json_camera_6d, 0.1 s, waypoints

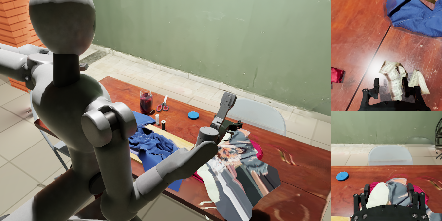R 247 38 1051, 47 -25 85, 87 30 -40, 70. L -430 -75 1445, 59 67 45, -6 59 -81, 44. Camera 891, 0 -81 -59
{"right": {"position": [0.247, 0.038, 1.051], "rotation": [0.153, -0.921, -0.358, 0.869, 0.298, -0.396], "gripper": 0.070}, "left": {"position": [-0.430, -0.075, 1.445], "rotation": [0.804, -0.452, -0.388, -0.057, 0.590, -0.806], "gripper": 0.044}}

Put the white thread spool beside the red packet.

{"right": {"position": [0.247, 0.038, 1.051], "rotation": [0.153, -0.921, -0.358, 0.869, 0.298, -0.396], "gripper": 0.070}, "left": {"position": [-0.376, -0.081, 1.425], "rotation": [0.802, -0.430, -0.414, -0.102, 0.585, -0.804], "gripper": 0.038}}
